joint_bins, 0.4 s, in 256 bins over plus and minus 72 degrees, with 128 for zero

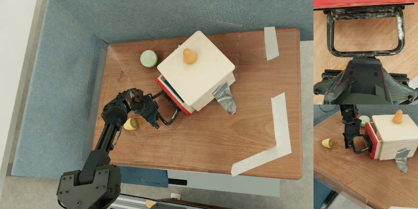R joints 15 22 18 -5 53 64, 304 78 33, -6 -1 -100, -71 -70 4, 0. Camera 162 -243 784, 22 38 -90, 14 -92 -35

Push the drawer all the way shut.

122 133 119 128 131 122 0
